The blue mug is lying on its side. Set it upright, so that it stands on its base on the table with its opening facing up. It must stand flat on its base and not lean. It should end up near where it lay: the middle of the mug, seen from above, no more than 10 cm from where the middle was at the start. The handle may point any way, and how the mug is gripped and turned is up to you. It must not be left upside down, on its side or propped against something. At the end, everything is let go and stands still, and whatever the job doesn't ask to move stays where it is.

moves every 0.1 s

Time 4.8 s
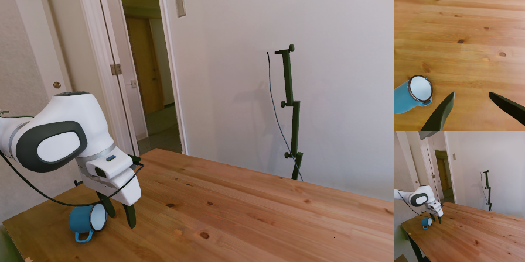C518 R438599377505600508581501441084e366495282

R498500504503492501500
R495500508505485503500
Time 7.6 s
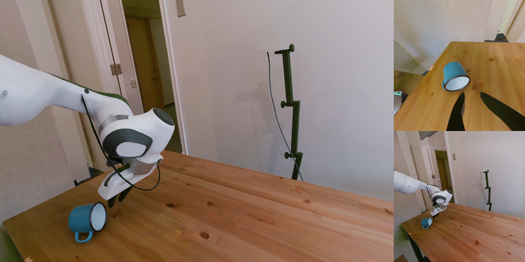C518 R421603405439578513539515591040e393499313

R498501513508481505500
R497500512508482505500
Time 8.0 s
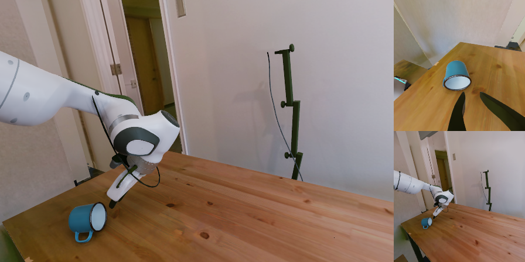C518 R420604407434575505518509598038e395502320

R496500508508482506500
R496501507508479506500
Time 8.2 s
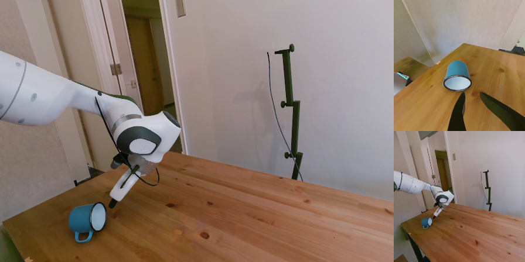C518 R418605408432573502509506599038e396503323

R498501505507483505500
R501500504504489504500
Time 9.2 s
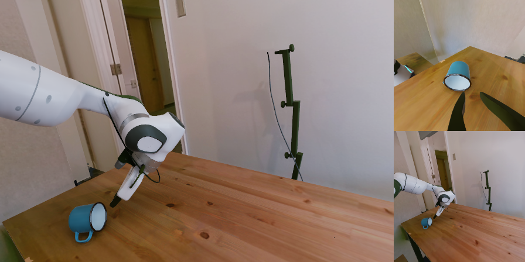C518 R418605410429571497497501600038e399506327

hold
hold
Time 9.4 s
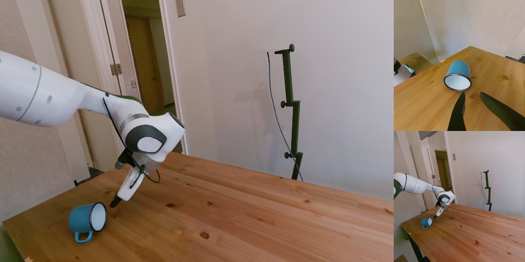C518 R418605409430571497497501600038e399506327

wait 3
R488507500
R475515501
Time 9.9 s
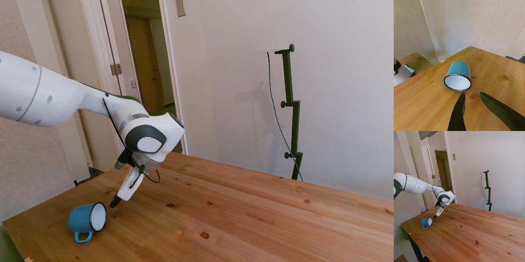C518 R417605409429571496496501600038e399506327

R465522502500499500500
R461526502
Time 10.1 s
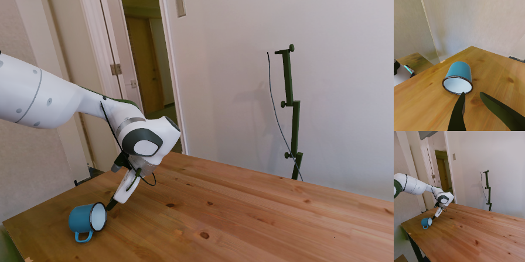C518 R413608409429570494494502600038e398506328

R462525503
R470519502
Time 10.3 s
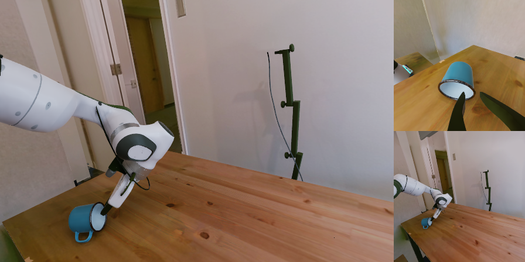C518 R409611410430571492492503600038e397506328

R479513502502503500500
R487506502502504500500
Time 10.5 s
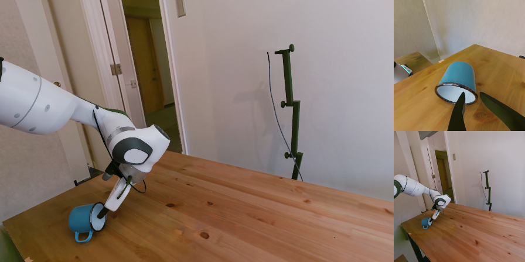C518 R405614409430571491491504600038e396506329

R491502503503505500500
R493501504503505500490
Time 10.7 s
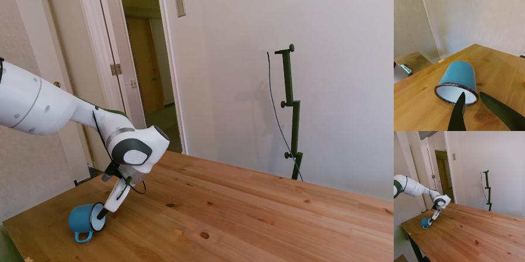C518 R405615409430571491491504600036e396506329

R493500504503505500490
R493499503503505500467
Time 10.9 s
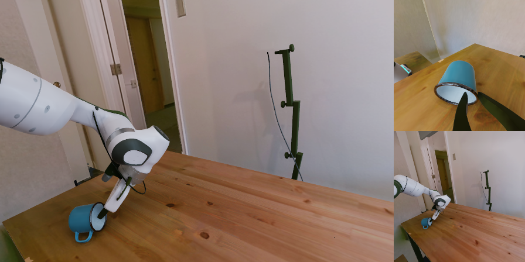C518 R405615409430571492492504600022e396506328

R492499503503505501471
R493499502502504500486
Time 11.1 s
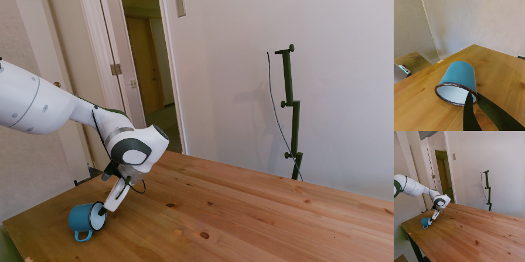C518 R405614410430571493492503600010e396505328

R494500501502503500491e496497495
R495502501501503500491
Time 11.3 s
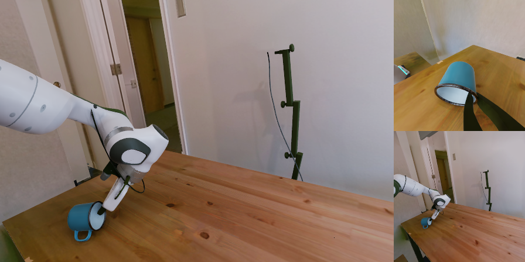C518 R404613410430571494493502600010e396505327

R496503501501503500491
R498491501500502492492
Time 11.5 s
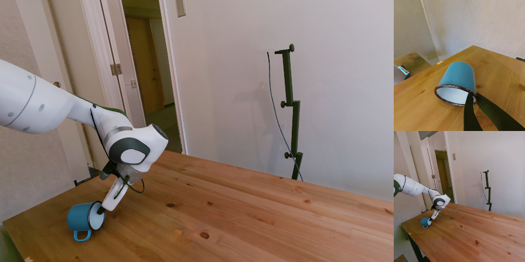C518 R404613410430571494494502600009e395504326

R500479501500502485492
R501475500499502478492
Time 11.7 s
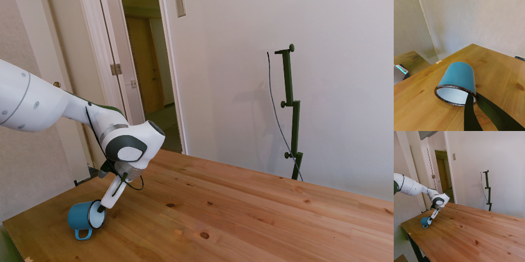C518 R404612411432573495494502600009e394504325

R501472496498501474492
R501475493497501473492
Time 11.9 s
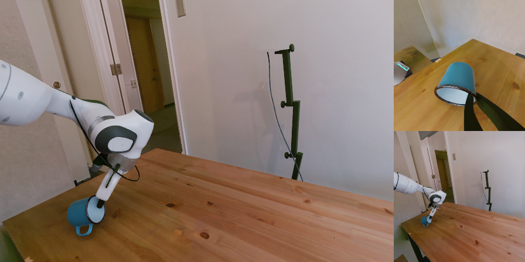C518 R405607412444583494494503600009e390501320

R502480492497502473492
R503486492498502473492
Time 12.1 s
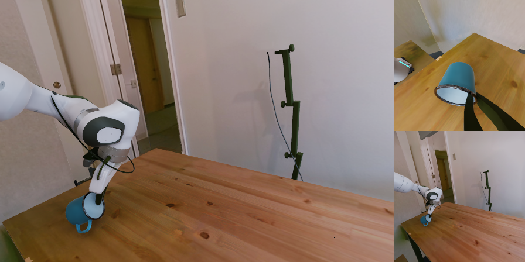C518 R405605411456590493495505600009e388498315

R504490493498502473492
R504492493498502473492
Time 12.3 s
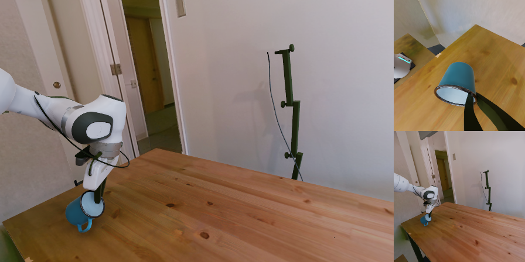C518 R405603411468595492496507600009e386497312

R504493494498502473492
R504494495498502473492
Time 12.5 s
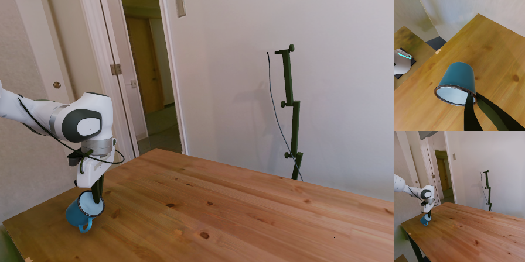C518 R405603410481598491497509600009e384496309

R504494496498502473492
R504495497499502473492
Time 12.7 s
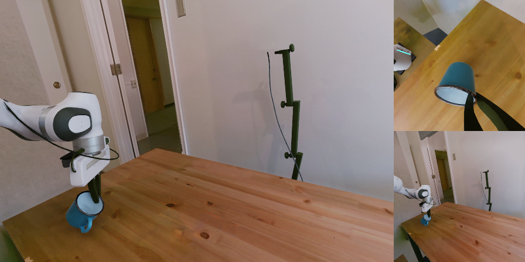C518 R405603410494599489498511599009e382496307

R504495497499502473492
R504495498500501473492
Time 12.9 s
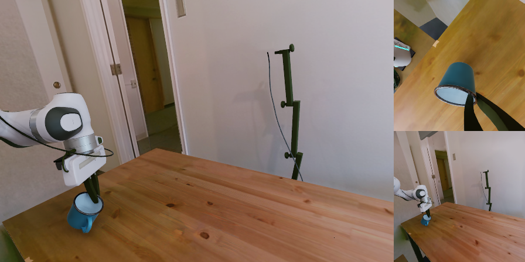C518 R405603410507599488499512599009e381496307

R504495498500501473492
R504495499500501473492
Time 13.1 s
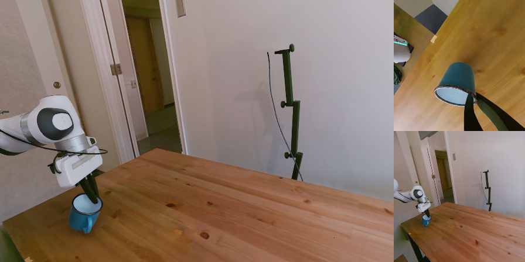C518 R405603409520597487501513599009e380495306

R504496500500501473492
R503496500500502472492
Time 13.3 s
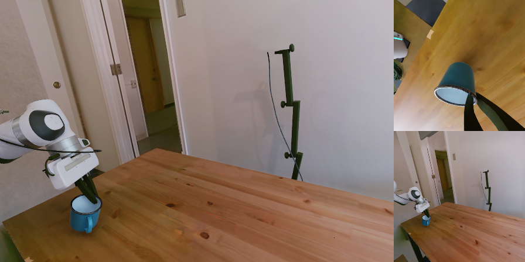C518 R405603409533594487502513599009e379495306

R504496499499502472492
R503496500498502472492
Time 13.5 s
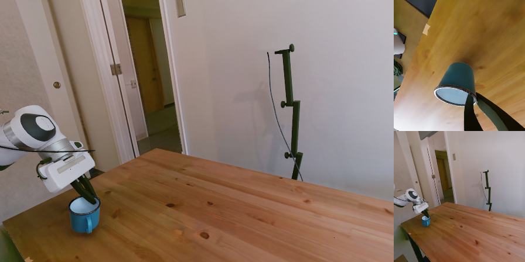C518 R404602409545589487503513599009e378496307

R504497502498502472492
R505497503499502479492
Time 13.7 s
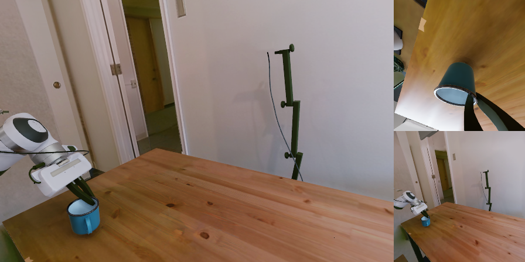C518 R404603408555582486505514599009e377496309

R505496505500502487492
R507494506500502492492
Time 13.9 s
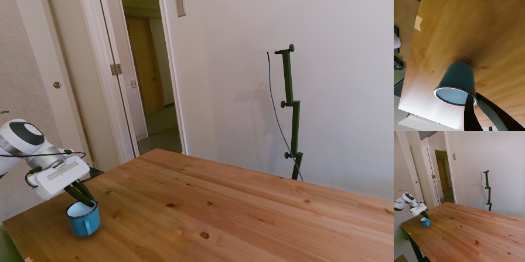C518 R403604408559580486506514599009e377496311

R509491506500502495492
R509490506500502495492
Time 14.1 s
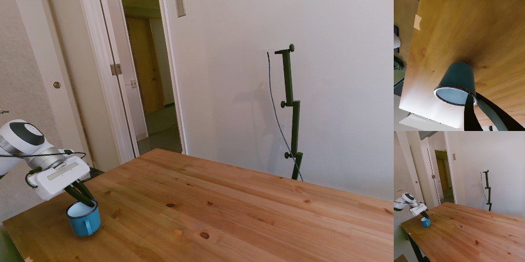C518 R404604408559579485506514599009e377496311

R508491506500502495492
R506493506500501496492
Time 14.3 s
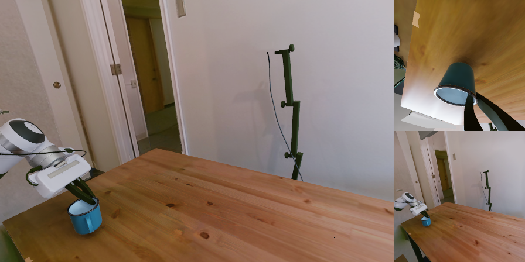C518 R405602408561578485507513599009e377496312

R503497505
R500500503
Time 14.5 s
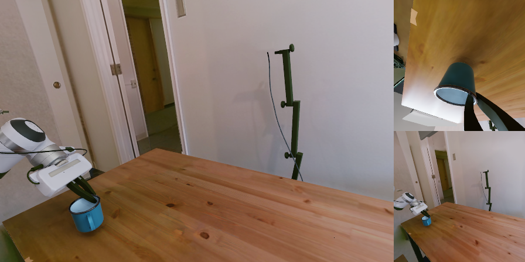C518 R406601409562577485508513599009e377497312

hold
hold
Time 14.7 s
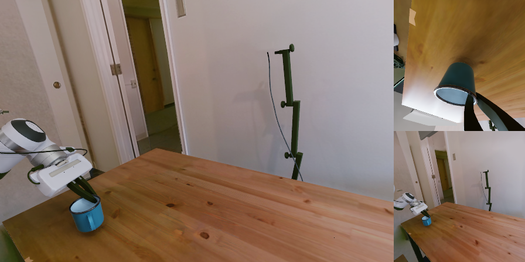C518 R406602410562577485508513599009e377497313

hold
hold
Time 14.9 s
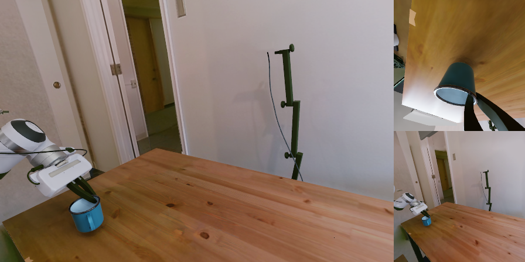C518 R405602410562577485508514599009e377497313

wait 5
R500504499499500499492
R500509500497500497492
R500512501496500496492
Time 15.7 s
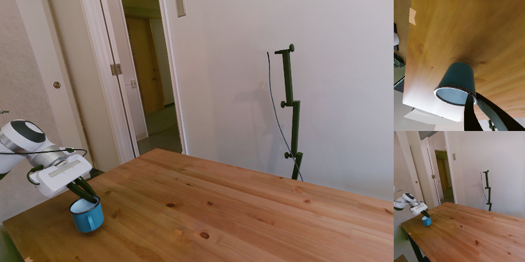C518 R406602409564575484508515599009e377497314

R499515502496500496492
R498514503496500497492
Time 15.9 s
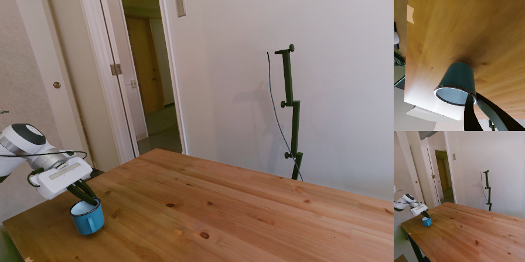C518 R406604409565574483508516598009e376498315

R498511504497500498492
R498508504
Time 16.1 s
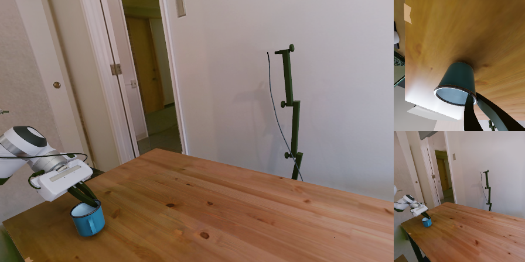C518 R406606409566573482508518598009e376498317

R499506504
R499504503
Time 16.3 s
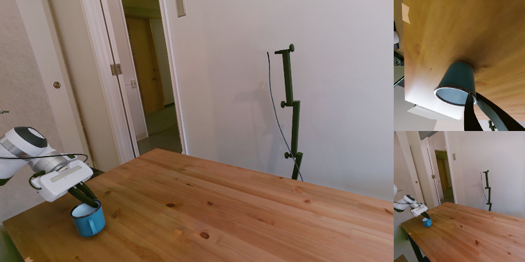C518 R406606409566573481508518598009e376499318

R499503502
R499503502500501499522
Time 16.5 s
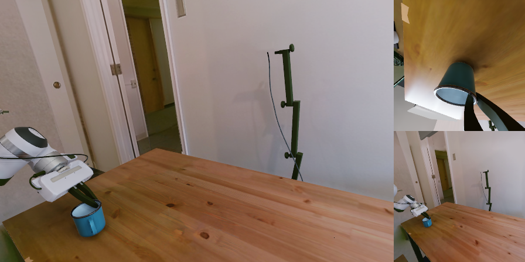C518 R406606410566573481508518598011e376499318

R499503501500501499522
R499503501500500500516
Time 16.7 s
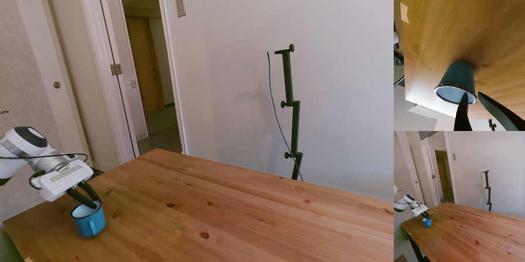C518 R406606410567572481508518598029e376499319

R498504501
R499504500
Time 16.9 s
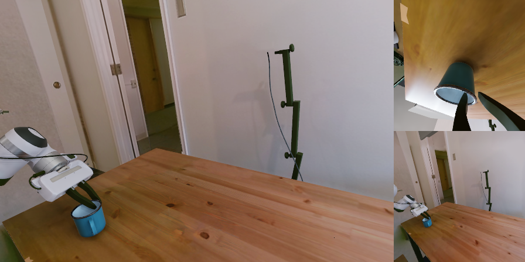C518 R405606410567572481508518598030e376499319

R500503500
R500502500
